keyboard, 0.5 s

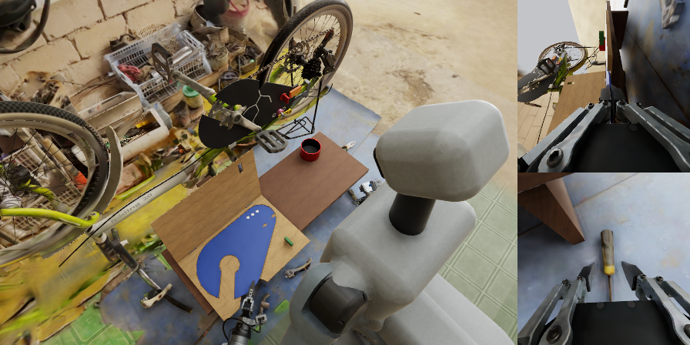R 469 1414 760, -20 87 46, 92 0 39, 49. L -24 1286 337, 22 0 98, 0 100 -1, 3. Camera 1436, 0 84 55, 100 0 0

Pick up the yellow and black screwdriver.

R> a1 f2 w2 x49 L> x3
